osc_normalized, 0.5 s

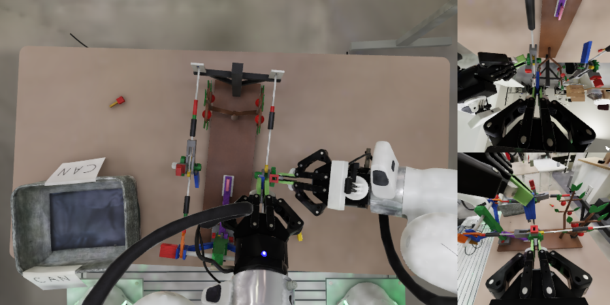R 415 -109 206, 9 86 -50, 100 -9 3, 10. L 407 -55 304, 71 -7 -70, 10 100 -1, 8. Camera 455 -8 852, 2 2 -100, -1 -100 -2

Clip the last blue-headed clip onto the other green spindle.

[0.000, 0.000, 0.000, 0.000, 0.000, 0.000, 1.00, 0.005, 0.004, -0.039, -0.011, -0.005, -0.001, 0.99]
